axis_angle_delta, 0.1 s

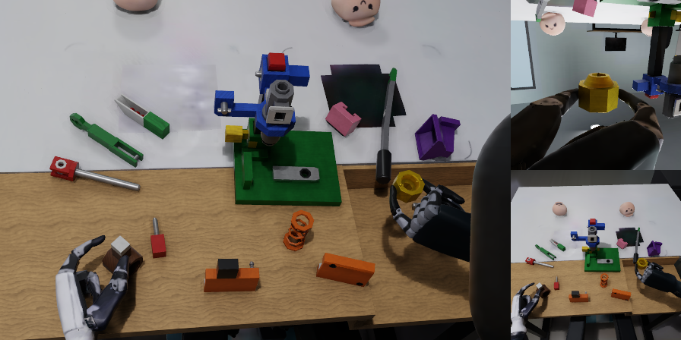R 421 -164 139, 96 26 -10, -26 97 -1, 39, tips -3 91 170, -5 148 186, -16 93 120, -33 96 122, -55 97 120. L 357 261 79, 73 -68 3, 68 73 0, 37, tips -1 108 159, -1 167 168, 8 104 106, 27 105 107, 46 109 110. Camera 3 195 849, 53 -16 -83, -9 -99 13

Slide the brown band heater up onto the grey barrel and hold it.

right position: 0.0 0.0 0.0; gripper: 0.0; thumb: 0.0 0.0 0.0; index: 0.0 0.0 0.0
left position: -2.1 1.9 0.9; rotation: 0.80 0.23 -0.56 3.9; gripper: 4.3; thumb: 0.0 0.1 0.0; index: 0.0 0.0 0.0
